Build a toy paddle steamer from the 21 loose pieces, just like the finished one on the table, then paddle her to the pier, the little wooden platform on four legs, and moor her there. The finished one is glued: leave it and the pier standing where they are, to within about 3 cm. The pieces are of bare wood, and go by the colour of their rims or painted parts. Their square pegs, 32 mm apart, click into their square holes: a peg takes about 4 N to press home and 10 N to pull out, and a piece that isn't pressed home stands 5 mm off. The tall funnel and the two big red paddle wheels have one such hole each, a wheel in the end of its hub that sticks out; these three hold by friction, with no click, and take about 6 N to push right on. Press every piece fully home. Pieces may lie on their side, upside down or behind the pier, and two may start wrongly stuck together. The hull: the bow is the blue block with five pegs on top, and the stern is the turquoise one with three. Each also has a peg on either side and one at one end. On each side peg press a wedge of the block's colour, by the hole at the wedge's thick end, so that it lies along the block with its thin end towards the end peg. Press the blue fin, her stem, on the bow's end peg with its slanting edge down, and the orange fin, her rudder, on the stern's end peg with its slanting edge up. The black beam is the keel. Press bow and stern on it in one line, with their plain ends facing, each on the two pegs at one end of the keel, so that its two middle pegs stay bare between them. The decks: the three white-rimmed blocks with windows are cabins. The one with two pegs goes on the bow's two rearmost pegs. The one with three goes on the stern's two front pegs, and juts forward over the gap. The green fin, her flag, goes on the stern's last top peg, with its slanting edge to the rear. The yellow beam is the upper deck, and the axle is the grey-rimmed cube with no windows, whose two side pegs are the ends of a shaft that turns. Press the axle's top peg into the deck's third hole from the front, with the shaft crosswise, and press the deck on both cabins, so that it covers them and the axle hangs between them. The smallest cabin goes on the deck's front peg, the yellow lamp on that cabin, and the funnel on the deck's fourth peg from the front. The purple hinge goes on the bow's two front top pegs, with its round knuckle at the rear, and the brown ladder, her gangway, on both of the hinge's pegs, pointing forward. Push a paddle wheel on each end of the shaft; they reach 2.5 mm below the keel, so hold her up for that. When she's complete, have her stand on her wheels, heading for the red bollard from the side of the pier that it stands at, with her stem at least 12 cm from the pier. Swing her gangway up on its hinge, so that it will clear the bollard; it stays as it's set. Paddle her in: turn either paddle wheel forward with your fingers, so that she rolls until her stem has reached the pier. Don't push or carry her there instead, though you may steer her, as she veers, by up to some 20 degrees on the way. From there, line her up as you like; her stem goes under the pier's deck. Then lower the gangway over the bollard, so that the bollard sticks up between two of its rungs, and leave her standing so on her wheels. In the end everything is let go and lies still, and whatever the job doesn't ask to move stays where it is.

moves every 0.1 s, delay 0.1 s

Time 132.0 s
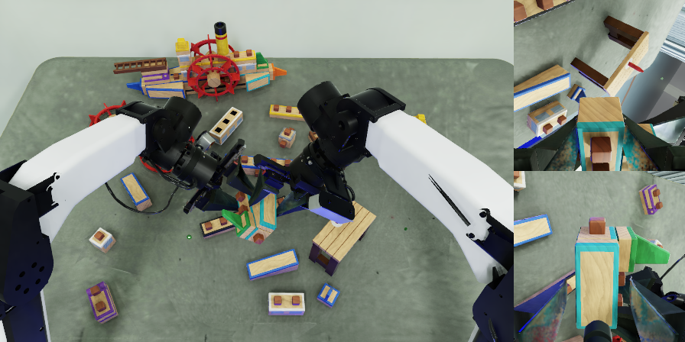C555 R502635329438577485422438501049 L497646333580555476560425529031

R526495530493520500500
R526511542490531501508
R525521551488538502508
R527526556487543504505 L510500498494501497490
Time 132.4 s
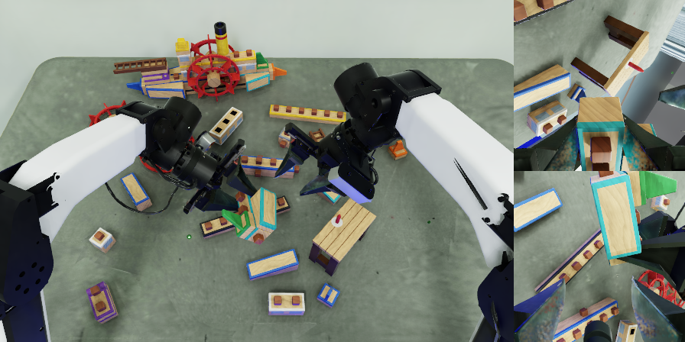C555 R513638343436577498427441535056 L497646333580555475560426529031

R530527556487544505500 L519500496489502493490
R535525554488545508500 L523502493485502492490
R538523552489544510500 L522502494484501493490
R542521549489544512500 L513500497490500495490
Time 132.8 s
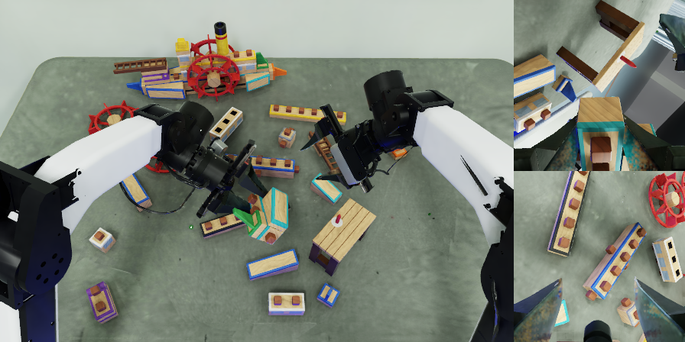C555 R526649362437575521463447577056 L505646332584543466554426540031

R544519546490544514500 L505500499496500498490
R547517540490543517500
R549515537491542518500
R552513533493542520500
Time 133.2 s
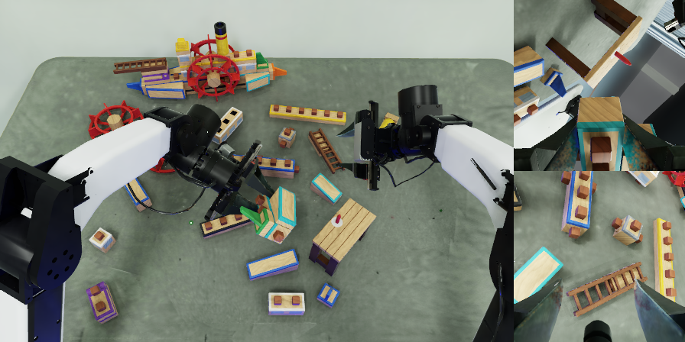C555 R544658376443569544519459589056 L506646331584540465553427543031

R554511530494541522500
R555508525496540524500
R556506520497539525500
R552504515499535524500
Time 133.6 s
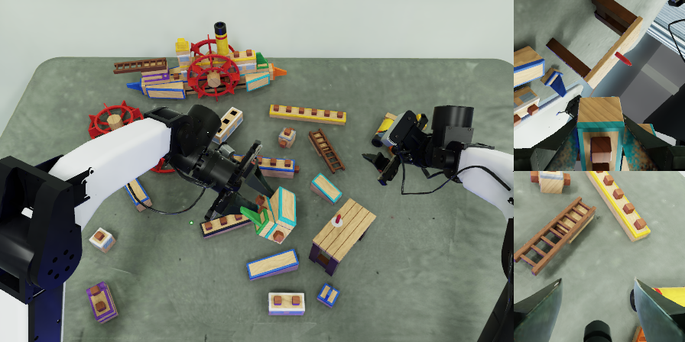C555 R565664383454561565570480568056 L506646331584540465553427543031

R549502512500532523500
R535503510502523518500
R524506509503516513500
R511503507503508506500
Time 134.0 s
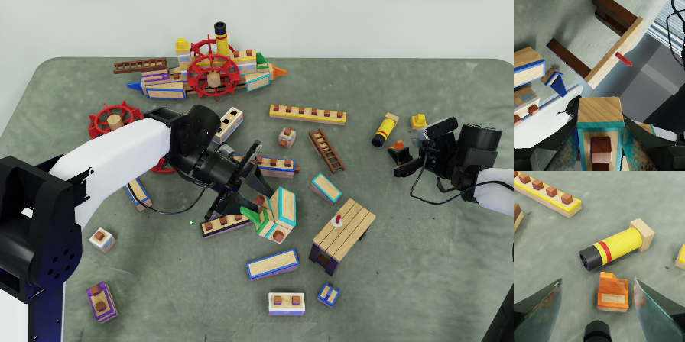C555 R579668386464553577591501542056 L506646332584540465553427543031

R505498505503503502500
R502494504503501499500
R502495503503500499500
R502496503
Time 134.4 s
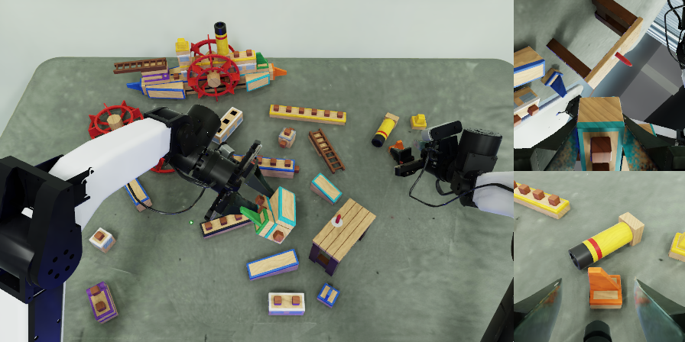C555 R580669386465552578592504539056 L506646332584540465553427543031

R502495503
R501496502
R501498501
hold
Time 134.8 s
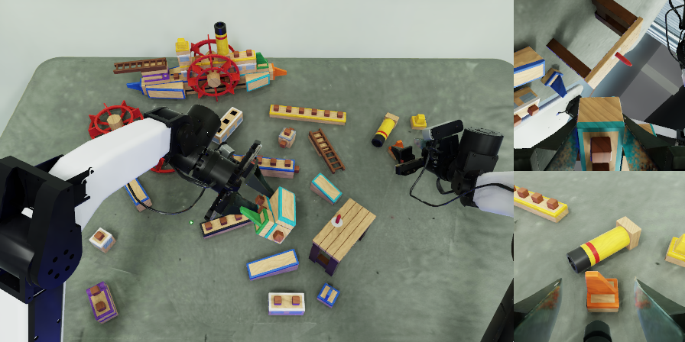C555 R580668387465551579592502539056 L506646332584540465553427543031

hold
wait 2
R500508504499500499500
R500516507499500498500
R498522508
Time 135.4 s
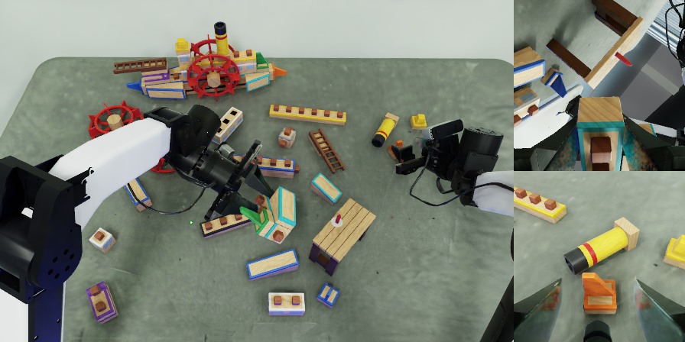C555 R580671388466551579592502539056 L506646332584540465553427543031

R498523508
R498517508
R499512506
R499505504500501499460
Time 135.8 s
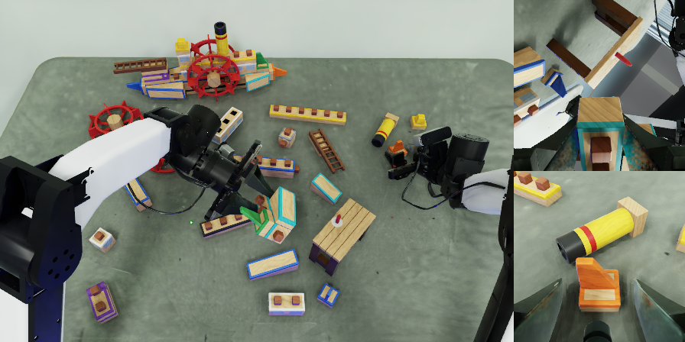C555 R579678390466552578592501539056 L506646332584540465553427543031

R500502502500501499460
R501500501500501499460
R501501500500500500470
R501501500500500500470
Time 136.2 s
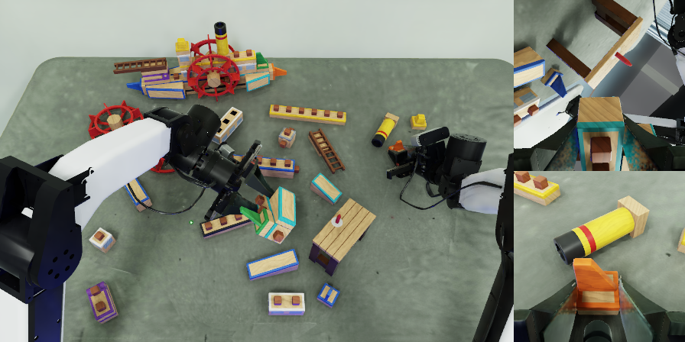C555 R579678391466552578592501539031 L506646332584540465553427543031

R500501500500500500470
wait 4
R500483500
R500465499
R499444499502500499490
R499435499503500499490
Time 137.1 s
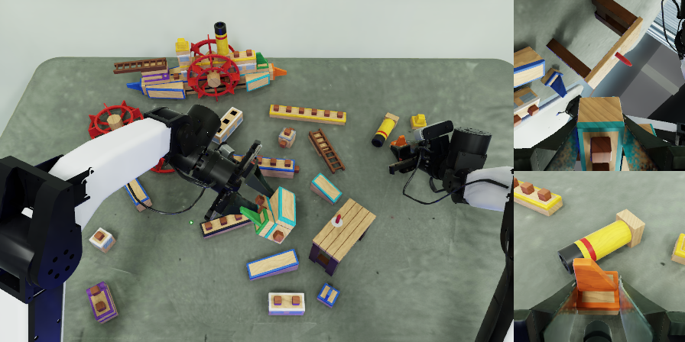C555 R579667391466551579592500539031 L506646332584540465553427543031

R489439495503496496490
R479445492502493493490
R460460487502485486490
R446471484502479481490
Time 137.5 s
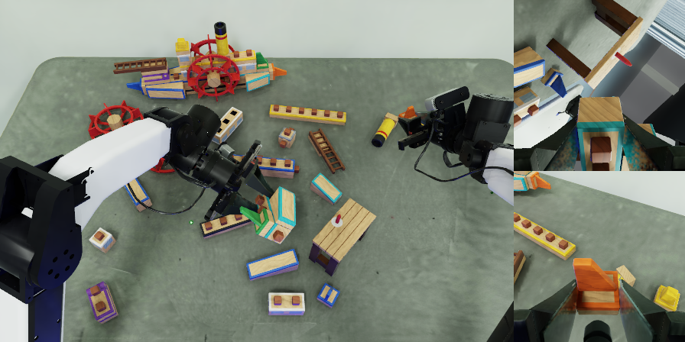C555 R572645389463550579588490547031 L506646332584540465553427543031

R438479477503475478490
R438480473504473476490
R440479468505471476490
R442480464506470476490
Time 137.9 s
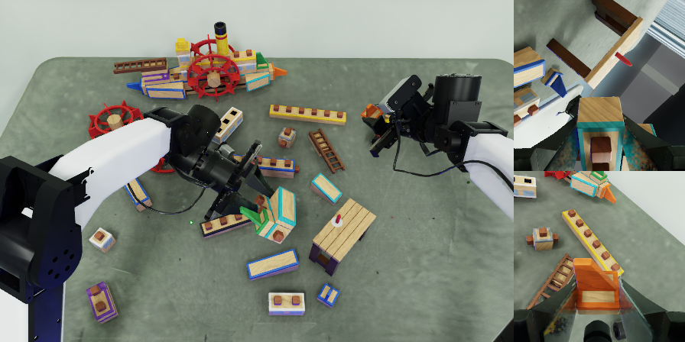C555 R547637380452558566560466573031 L506646332584540465553427543031

R445481458507470477490
R448480454508469477490
R453479449509468478490
R456480445510467479490
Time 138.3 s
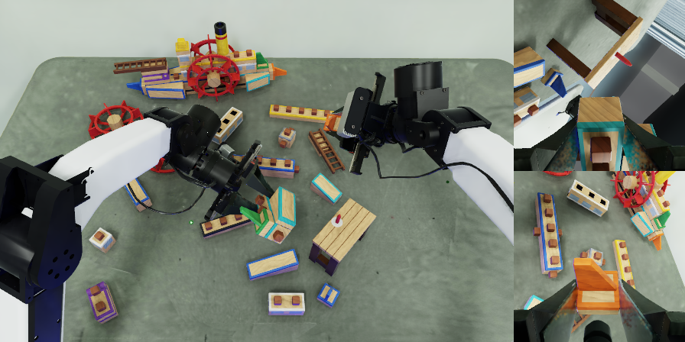C555 R526629364445565552515447583031 L506646332584540465553427543031

R462481440510465479490
R467481438511465480490
R473481434512464481490
R477481431512463482490
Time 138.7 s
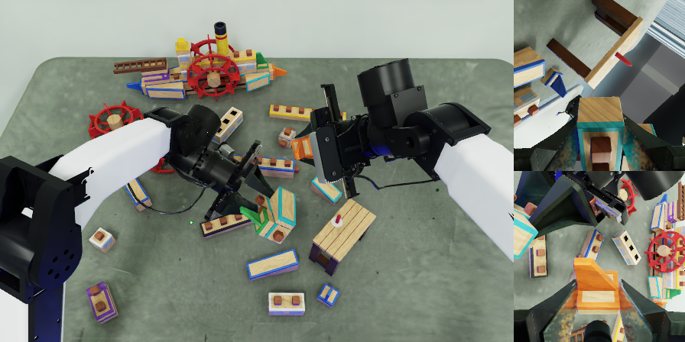C555 R512621342441573536465437569031 L506646332584540465553427543031

R485482429513462483490
R490484428513461483490
R497492434511463485490
R502500440510466486490
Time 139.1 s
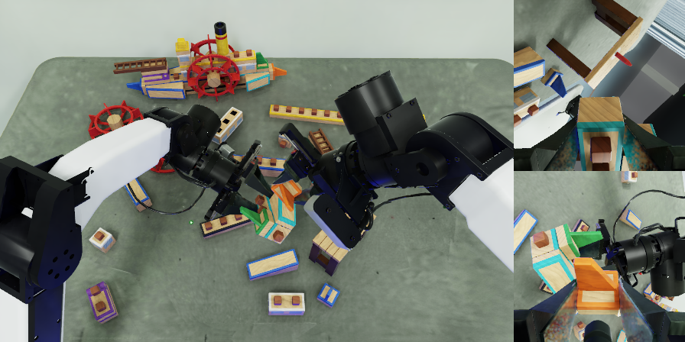C555 R506615316442579520427439531031 L506646332584540465553427543031

R504522459505477489490
R503539475501485491490
R501544493498494494490
R500537501498497497490
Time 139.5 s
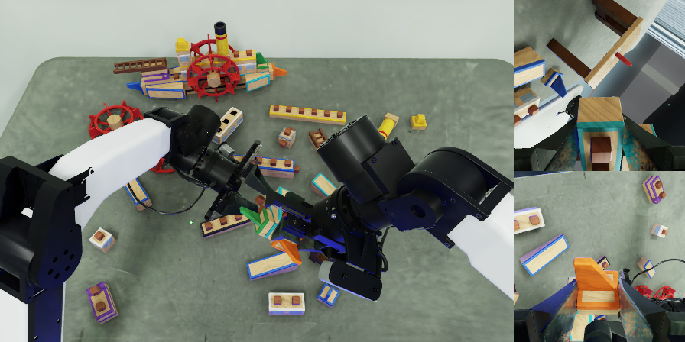C555 R506627305449585509415448512031 L506646332584540465553427543031

R499524509
R499515513
R498505508
hold
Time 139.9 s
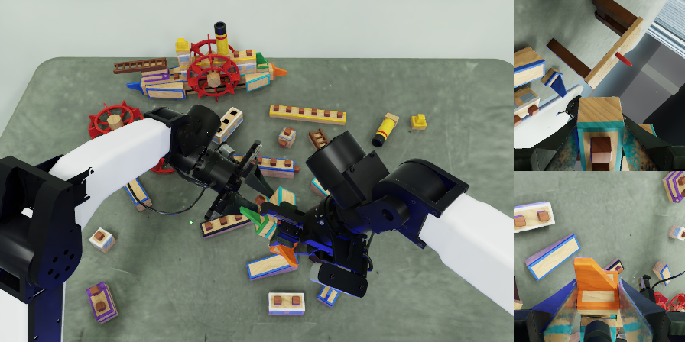C555 R506635310450586509415449512031 L506646332584540465553427543031

R500498496
R500498496
R500498496
R501498497
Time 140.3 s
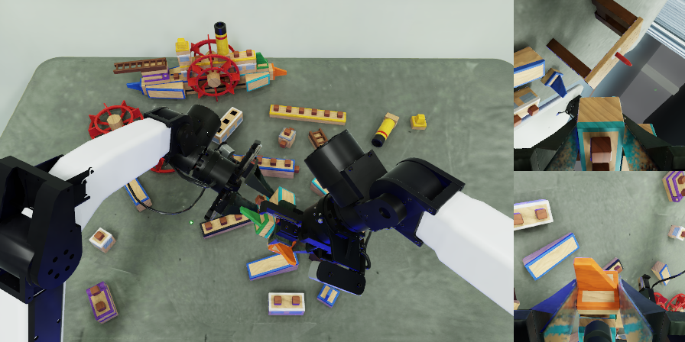C555 R506635310449586508415449511031 L506646332584540465553427543031

R501499497
hold
hold
hold
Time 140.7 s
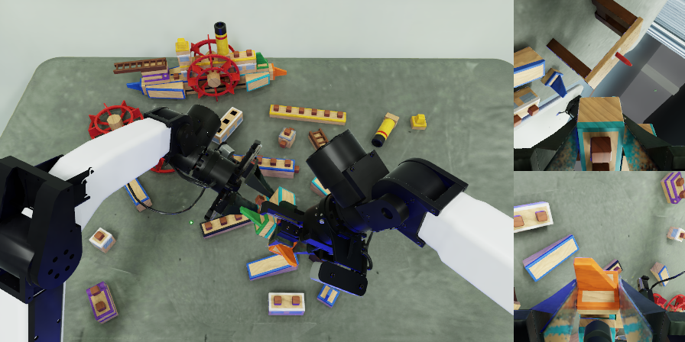C555 R506635309449586508415449511031 L506646332584540465553427543031

hold
R499502501501501500490
R497504502502503501490
R497503505502503501490
R499501507
R500501505
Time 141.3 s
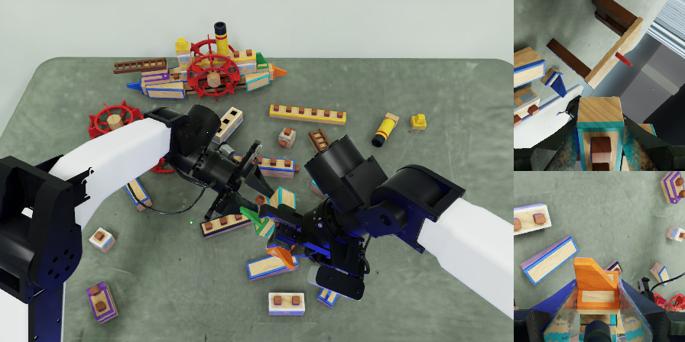C555 R505636309448585509416447512031 L506646332584540465553427543031

R500501504
R500501504
R500501504
R500501504
R501500503
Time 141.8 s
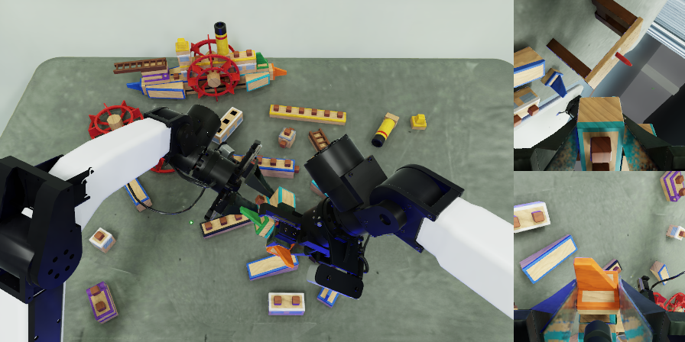C555 R505636310448585509416448512031 L506646332584540465553427543031

hold
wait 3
R500501502
R500501503
R499501503
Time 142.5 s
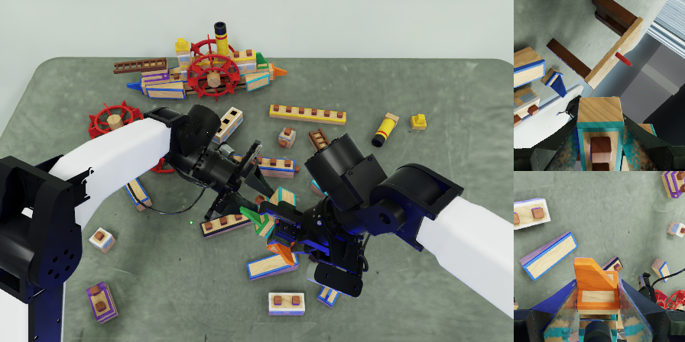C555 R505636311449585510416448513031 L506646332584540465553427543031

R499501502
R499501502
R499501503
R500501505501500500490 L501499498499501499490
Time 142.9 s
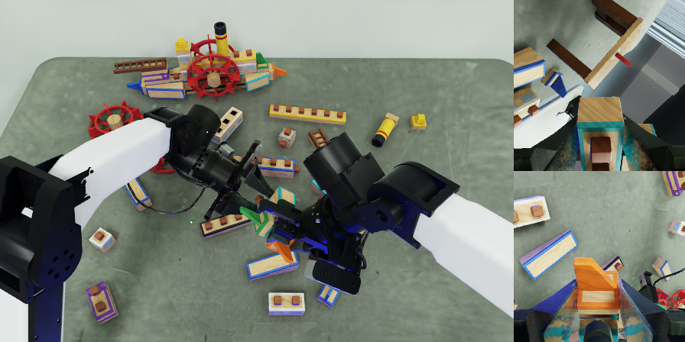C555 R505637312449585510416448513031 L506646332584540465553427543031

R500501507 L502497496
R501501509503501499490 L503495494498501498490
R501501512505502499490 L504492491497502497490
R501501514505502499490 L504491490496502497490
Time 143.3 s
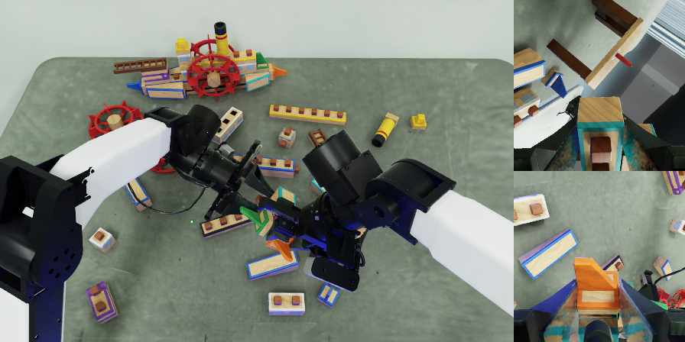C555 R505637312449585510416448514031 L506646332584540465553427543031

R501501516506502499490 L505490490496502496490
R502501515506502499490 L505490490496502496490
R502500514505502499490 L505490490496502496490
R501500507502501499490 L502495496499501498490
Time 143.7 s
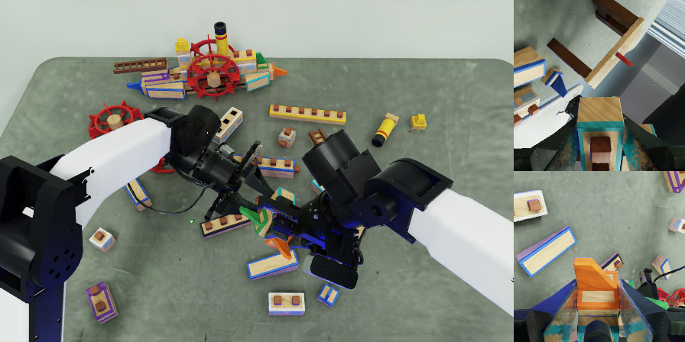C555 R505637313449585510416448513031 L506646332584540464553427543031

R500500499500500500490 L500500501501500500490
hold
hold
hold
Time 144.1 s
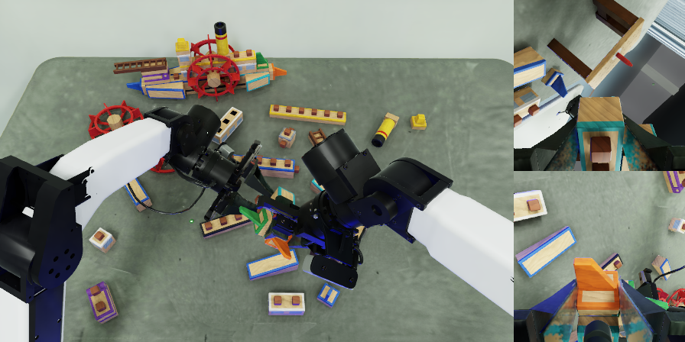C555 R505637313448585510416447513031 L506646332584540465553427543031

hold
R501500501500500499519
R501500501500500499519
R501500500500500500516
R500501498
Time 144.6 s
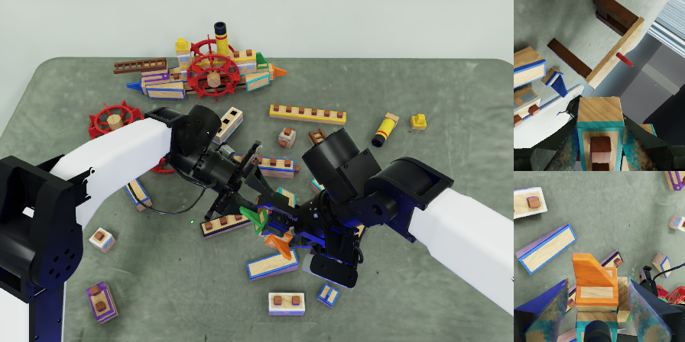C555 R505637314449585511416448513048 L506646331584540464553427543031

hold
hold
hold
R507487499499500500500
R515475499499502500500
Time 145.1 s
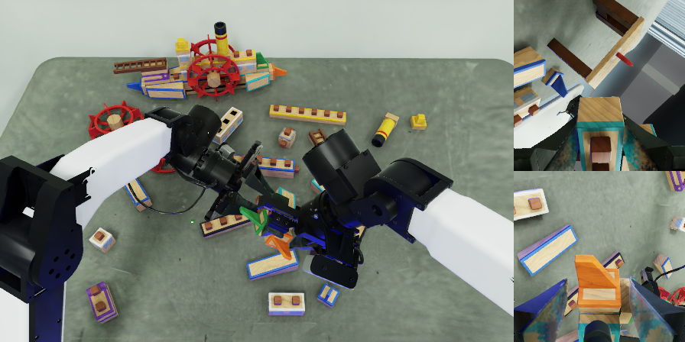C555 R506636314449585511416448514048 L506646331584540464553427543031

R519474505495509500500
R518479510491516500500
R515492521486527500500
R512500529483534500500
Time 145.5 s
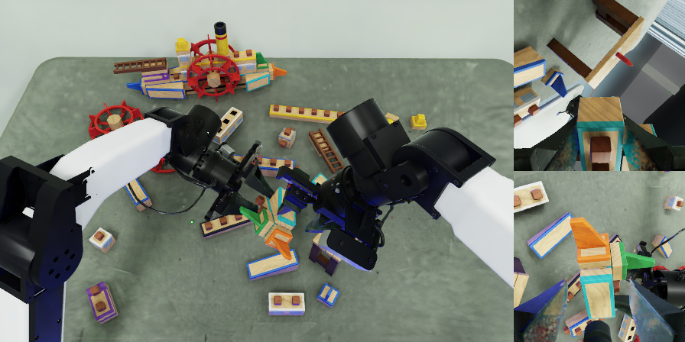C555 R512626319450586514421449533048 L506646331584540464553427543031

R512506535482539500495
R513508537482541500495
R514510537483542501500
R515513538483542501500
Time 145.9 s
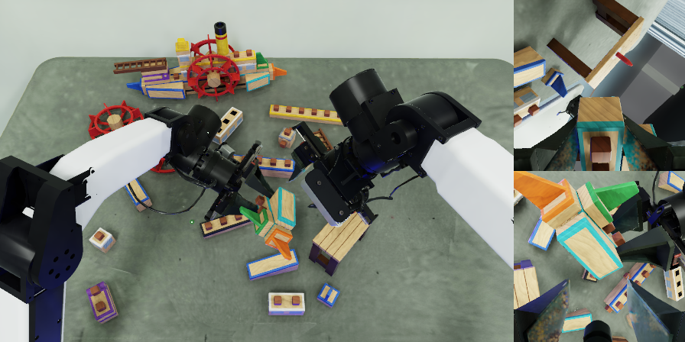C555 R516629333458589518449461576044 L506646331584540464553427543031

R516522538484542501500
R517530537484542501500
R518538536484543501500
R519542537485543502500
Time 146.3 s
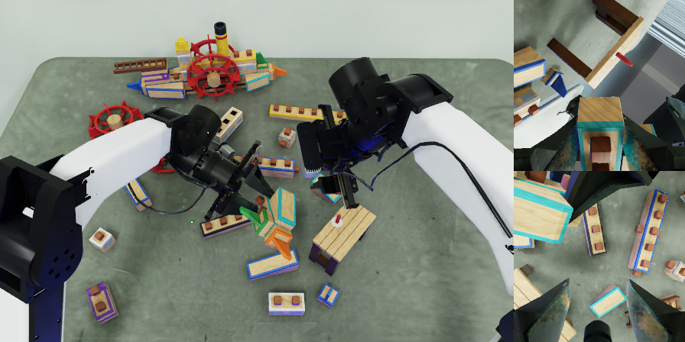C555 R522639346467593518496479598044 L506646331584540464553427543031

R521545535486543501500
R522546534488542501500
R521543528490538501500
R521541525491535501500
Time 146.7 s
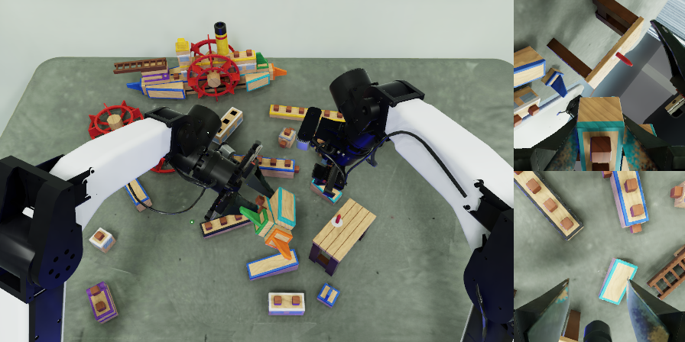C555 R530656358476596516546496589044 L506646331584540464553427543031

R515536518494526500500
R511532513496519499500
R505518508499510499500
R502508505500504499500
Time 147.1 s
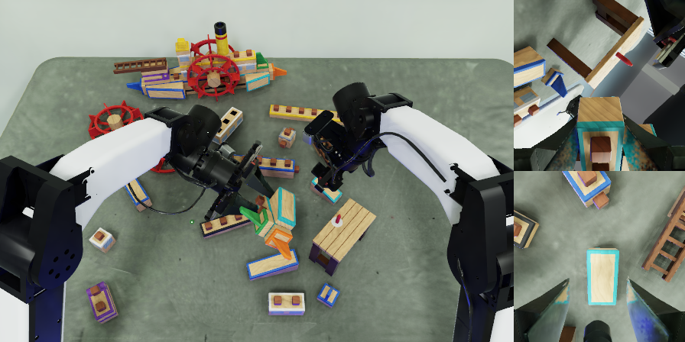C555 R534667362480597515567503574044 L506646331584540464553427543031

R502503504
R502503503
R501503503
R501503503
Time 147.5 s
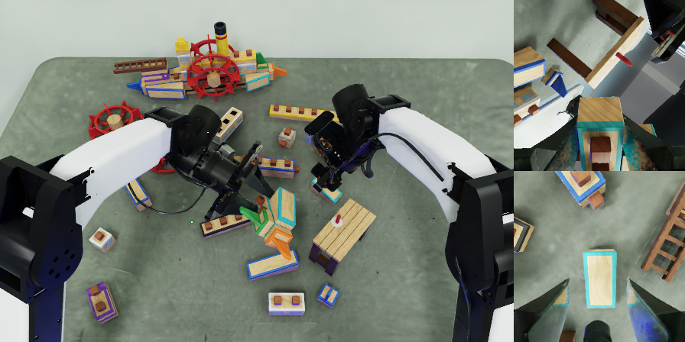C555 R534667362480597515567502574044 L506646331584540464553427543031

R501502502
hold
hold
hold
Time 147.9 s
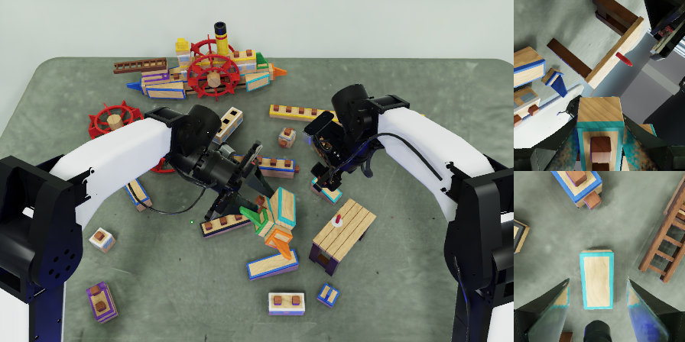C555 R534668363481597516568501574044 L506646331584540464553427543031

hold
R498509500500499499500
R496518500500497497500
R497524501500498498500
R497524501
R498518503
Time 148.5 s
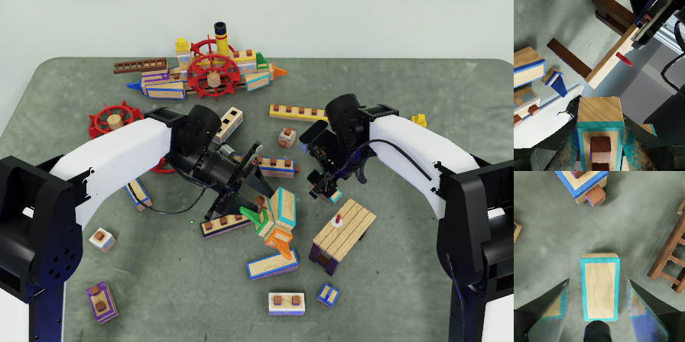C555 R533676362483597515567501575044 L506646331584540464553427543031

R499512503
R499506502501499500460
R499502500501499500460
R500500500500499500470
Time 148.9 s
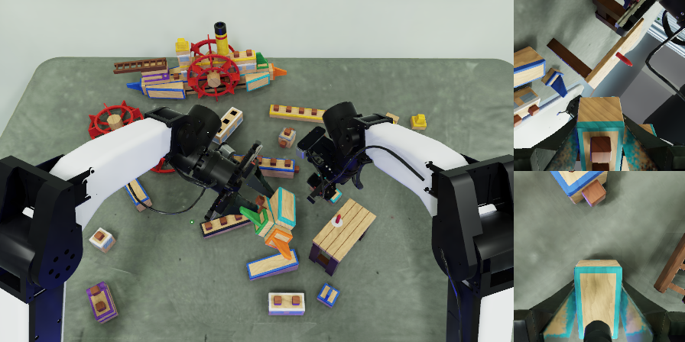C555 R533679363482597516567500575031 L506646331584540464553427543031

R500500500500500500470
R500500499500499500470
hold
hold
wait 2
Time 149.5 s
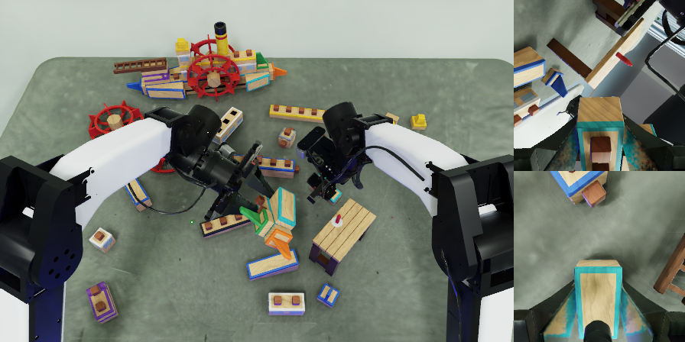C555 R533679363482597516566500575031 L506646331584540464553427543031

R498486499500498499490 L486496507498493503490
R496471498501497499490 L472493514496487506490
R488461494507489496490 L455490521493479509490
R480460490511481493490 L446492523491474511490
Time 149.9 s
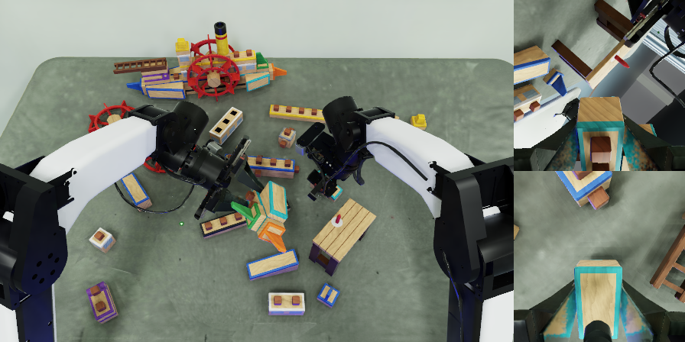C555 R532671362483597518562496578031 L497643335586544475550431553031

R471466483515471489490 L440493520489470512490
R469470479518467486490 L438493518488468512490
R468470478521464485490 L435494514487465510490
R468468479522464485490 L434495510487463509490
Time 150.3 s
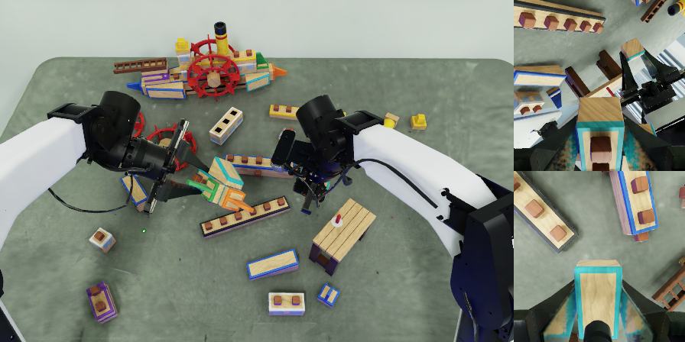C555 R519660353488594531523472593031 L473640342584554503531446578031

R470467477523465485490 L438497504486463507490
R472467475523465485490 L443498500486463505490
R474466473524466484490 L473500494480469501490
R475466470525466484490 L500501491476475498490
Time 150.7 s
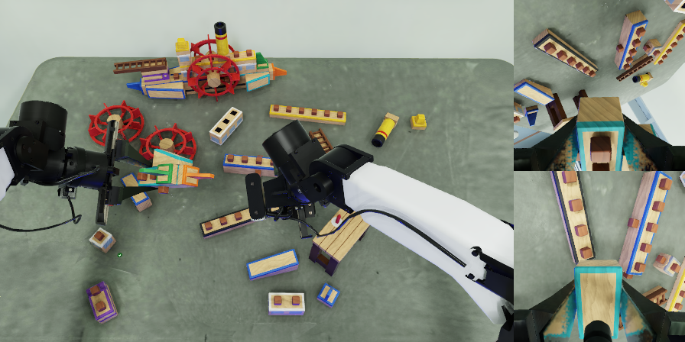C555 R510650344487587547479451584031 L454638342575561527500460592031

R479467469525469484490 L529502487471483495490
R482467470525471485490 L544502484467486494490
R487475479521478488490 L552507488466491493490
R491481488517483491490 L551512494466495492490
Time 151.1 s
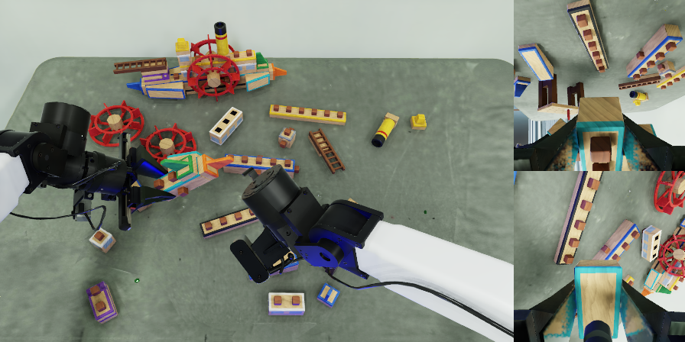C555 R501639329478572565436439546031 L468639337575565516480500598031

R495492502511491495490 L550521502467500491490
R496498511506495498490 L551524506468503490490
R497498510503499501490 L545526503471504491490
R498497505 L539523499474504492490
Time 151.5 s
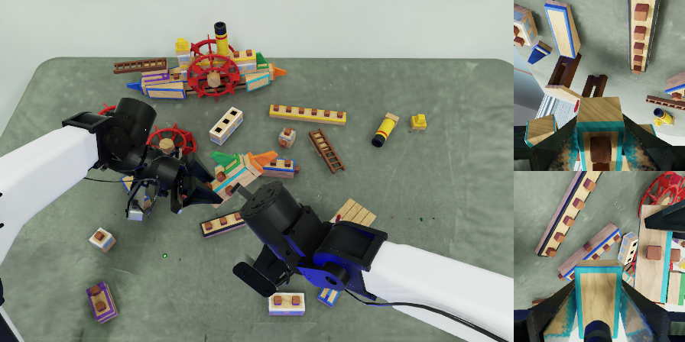C555 R500639330476568570429439535031 L486648339582557490485539591031

R497496501 L527511491482503494490
R498496501 L517501484488502497490
R498496501 L508496488494500498490
R498497501 L503498494496500499490
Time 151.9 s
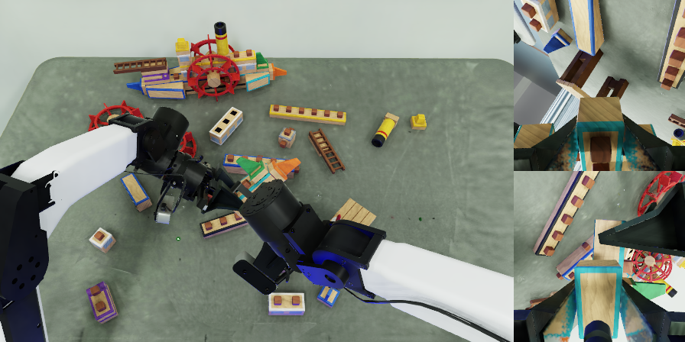C555 R500639330476567570429439535031 L494651336584550478490553584031

R499497501 L501500498
R499498500
L501501498
L501501498
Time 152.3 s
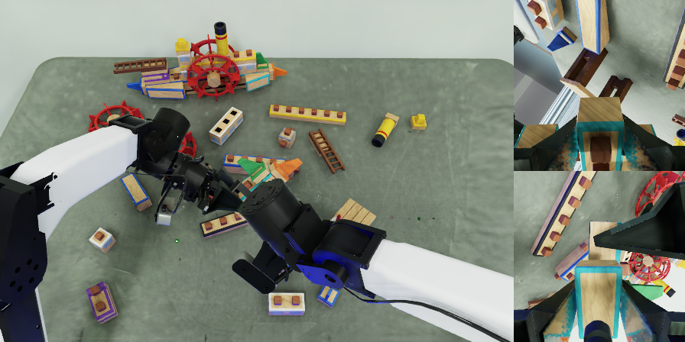C555 R499639331475567570429438534031 L494651336584549479490553584031

hold
hold
hold
hold
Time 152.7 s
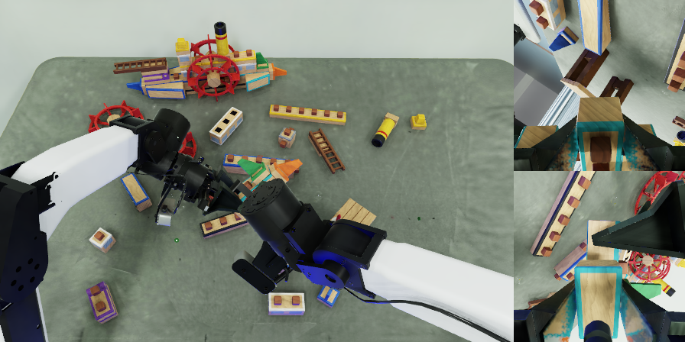C555 R499638331475567570430438535031 L494651335584549478490555583031

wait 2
R499501505499498503490
R498502509498496506490
R498502508498496505490
R497502504499497502490
R498502501
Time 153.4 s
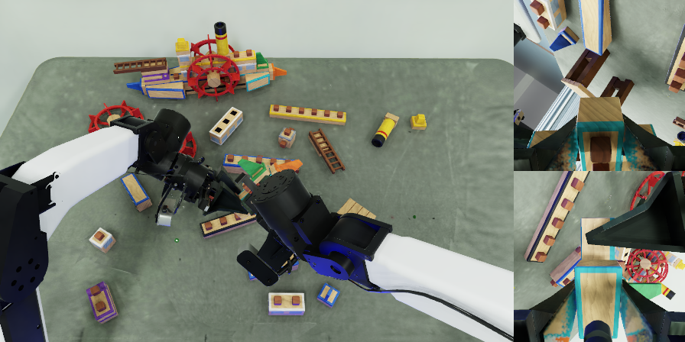C555 R499639333469567568433434534031 L494651335584549478490555583031

R499502501
R500502500
R500502500
R500502500
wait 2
